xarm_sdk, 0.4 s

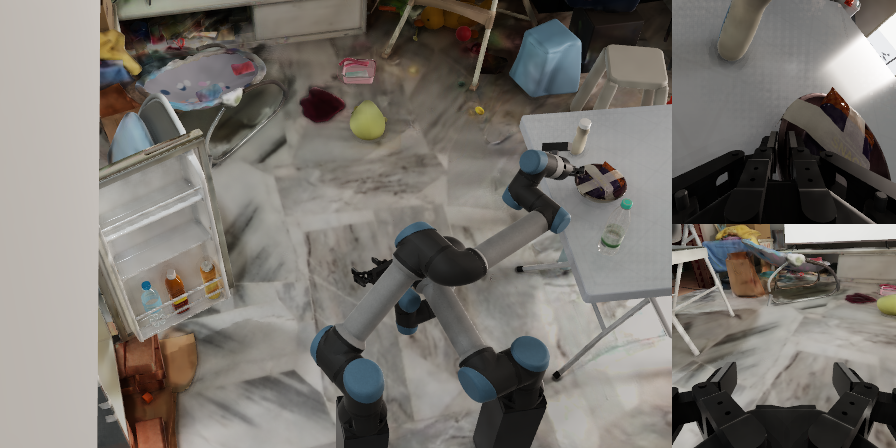R 667 112 325, 86 41 -29, 41 -91 -5, 85. L 549 -565 818, 28 -75 -60, -59 -63 51, 9. Camera -1178 539 2800, 64 -11 -76, -17 -98 0
right.set_servo_cartesian([666.5, 111.7, 324.6, -170.7, -72.8, 15.6])
right.set_gripper_position(847)
left.set_servo_cartesian([549.4, -565.4, 817.9, 140.1, -38.0, -15.6])
left.set_gripper_position(90)

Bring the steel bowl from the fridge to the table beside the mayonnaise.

right.set_gripper_position(849)
left.set_servo_cartesian([548.7, -567.7, 812.4, 140.1, -38.0, -15.5])
left.set_gripper_position(0)
